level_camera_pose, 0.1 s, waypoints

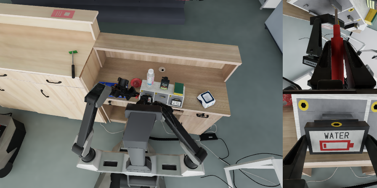R 36 1036 576, 18 36 91, 98 -3 -18, 76. L -33 973 578, 74 63 22, 56 -77 32, 16. Camera 1104, -1 86 51, 100 1 0
R509759394518536591598497482076 L492743394574563522556423532016

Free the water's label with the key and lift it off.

R507757395516535592599495484035 L488738394571569516569428507000
